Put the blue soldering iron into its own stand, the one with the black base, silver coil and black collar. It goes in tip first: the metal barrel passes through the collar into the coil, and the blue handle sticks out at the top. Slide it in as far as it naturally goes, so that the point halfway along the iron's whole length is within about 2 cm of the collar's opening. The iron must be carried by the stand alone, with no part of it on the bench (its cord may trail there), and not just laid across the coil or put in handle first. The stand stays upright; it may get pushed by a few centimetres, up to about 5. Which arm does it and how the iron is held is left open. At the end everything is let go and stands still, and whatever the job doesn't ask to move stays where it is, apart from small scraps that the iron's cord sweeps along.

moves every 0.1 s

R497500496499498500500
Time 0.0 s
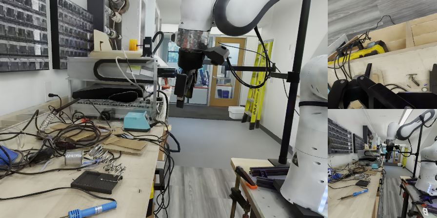C512 R517533421497598521463519409088e627426378

R493500493499495500500
R483500482497489499500
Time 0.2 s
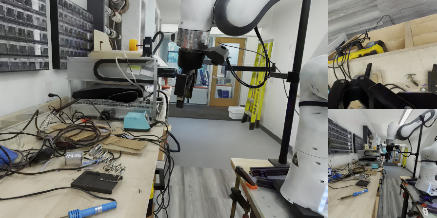C512 R517533420496598521465519408088e627426379

R473500474496483499500
R461500462494477498500
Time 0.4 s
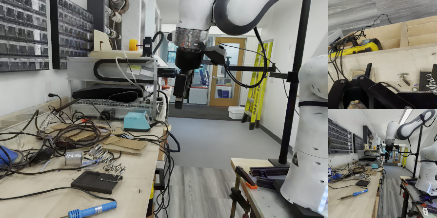C512 R514533416495598519473517405088e626425380

R451500455493473498500
R445503451492471497500
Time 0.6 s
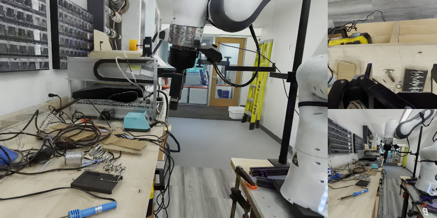C512 R508533408493598516487515402088e622424382

R443507450492470496500
R442513450492470494500
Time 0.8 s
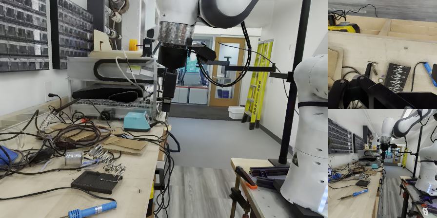C512 R501534400492599511503512401088e615423384

R441519451493470494500
R441527452494470494500
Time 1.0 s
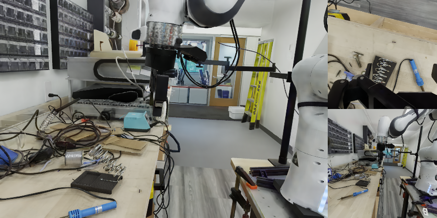C512 R493536393494600507518508402088e606422386

R442533453494470494500
R448537459495474494500
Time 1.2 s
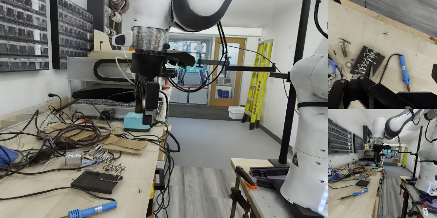C512 R486541386496600504533505406088e596422386

R453537465496477494500
R463530475497483496500
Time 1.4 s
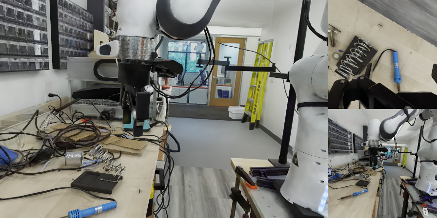C512 R481546381499600502544503410088e587423385

R471523482497488497500
R480512489497493499500
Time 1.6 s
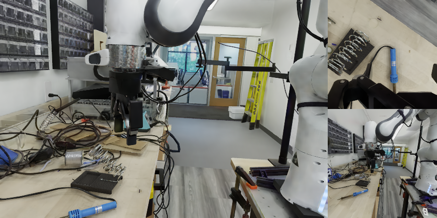C512 R478551379500600501549501413088e581425385

R486503493498496500500
R490498496498498501500
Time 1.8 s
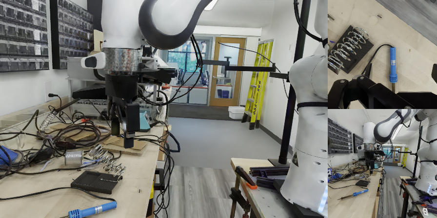C512 R477552378501600501550501413088e579425385

R492496496
R494497496
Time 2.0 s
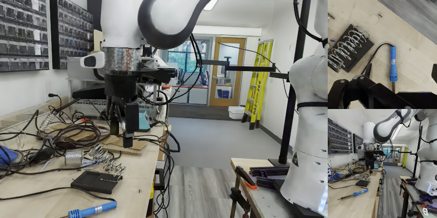C512 R476551378500600501550501414088e578426385

R495497496
R496498497
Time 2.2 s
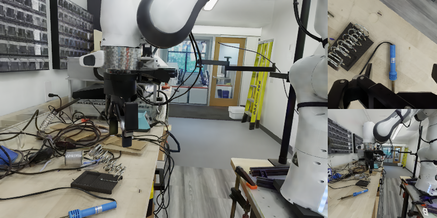C512 R475551378500600500551500414088e578426385

R497499498
R498500500
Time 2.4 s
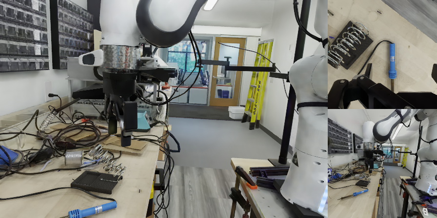C512 R475550377500600500551500414088e578426385

hold
hold
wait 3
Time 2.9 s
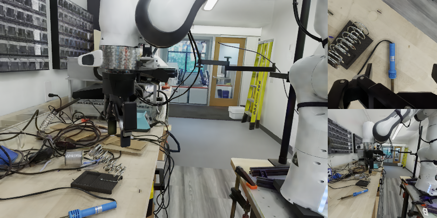C512 R475551377500600500551500414088e578426385

hold
hold
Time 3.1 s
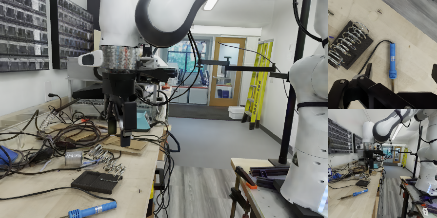C512 R475551377500600500551500414088e578426385

hold
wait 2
R498505498500499500468
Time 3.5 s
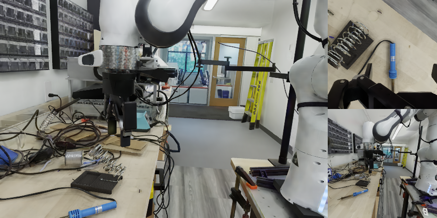C512 R475551377500600499551500414087e578426385

R496511496500499500468
R491526492500499500471
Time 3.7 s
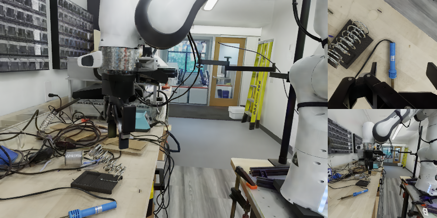C512 R474552377499600499552500414071e577426385

R486540489500498499480
R483559488500497499489
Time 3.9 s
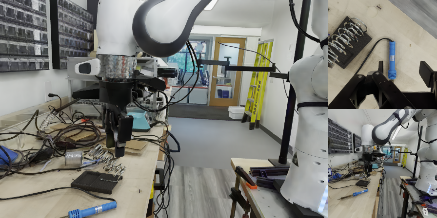C512 R473557375499600499552500415056e573428384

R482574488501496499500
R485576491501497499500
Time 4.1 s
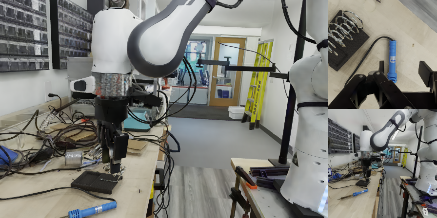C512 R471568373500600498553499415056e565431384

R488574494
R490559497
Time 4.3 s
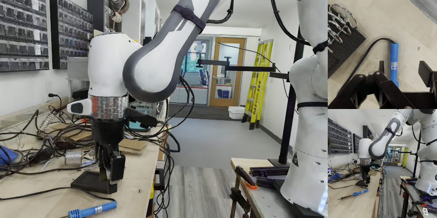C512 R470579372500600498554498416056e557436383

R492545499
R494531499
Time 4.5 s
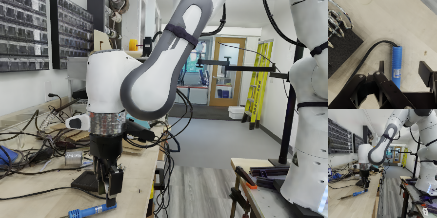C512 R469587372501600498554498416056e552440383

R495521500
R497514500
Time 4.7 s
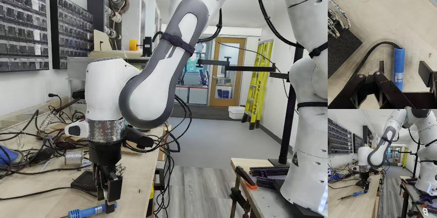C512 R469590372501600498554498416056e550442383

R498511500
R498507501
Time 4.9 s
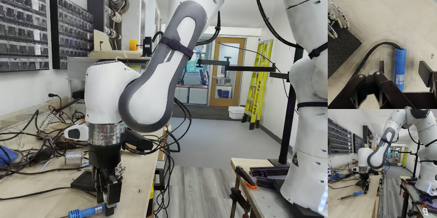C512 R468592372501600498554498416056e548443383

R499504501
hold
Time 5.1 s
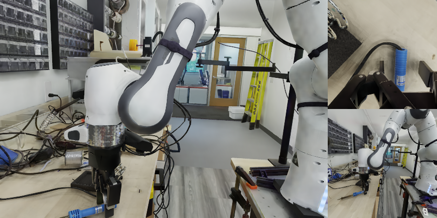C512 R468592372501600498554498416056e548443383

hold
hold
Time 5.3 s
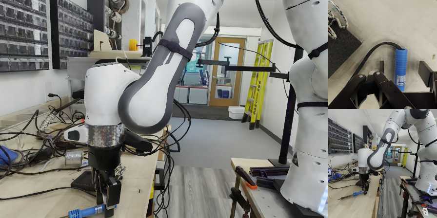C512 R468592372501600498555498416056e548443383

hold
hold
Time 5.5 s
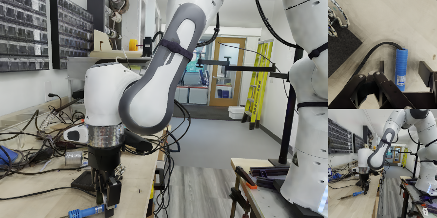C512 R468592372500600499555499417056e548443383

hold
hold
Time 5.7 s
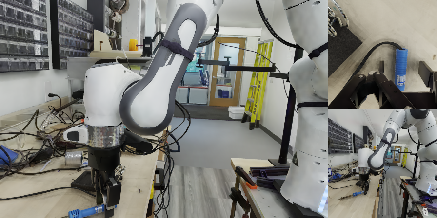C512 R468592372500600499555499417056e548443382

hold
hold
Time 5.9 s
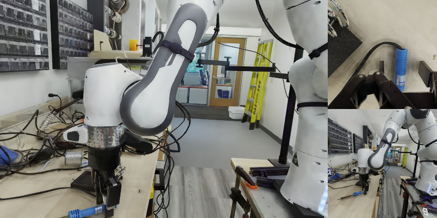C512 R468592372500600500555500416056e548443382

hold
hold
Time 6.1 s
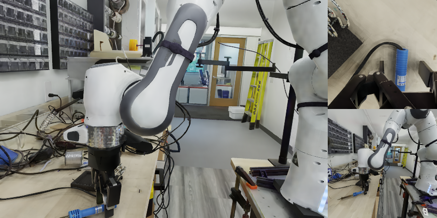C512 R468592372500600500555500416056e548443382

hold
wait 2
R500500499500500500460
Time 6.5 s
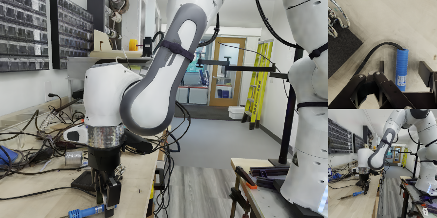C512 R468592372500600500555500416054e548443382

R500500499500500500460
R500500500500500500460
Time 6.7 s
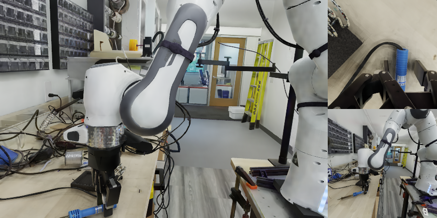C512 R468592372500600500555500416038e548443382

R500500500500500500460
R500500500500500500466
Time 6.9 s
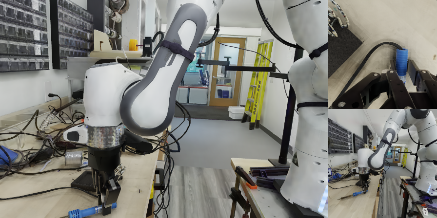C512 R468592372500600500555500416021e548443382

R500500500500500500475
R500500500500500500483
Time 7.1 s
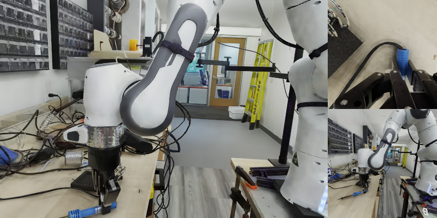C512 R468592372500600500555500416017e548443382

R500500500500500500484
R500500500500500500484
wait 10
R500493500
R500486500
R495469503500495500490
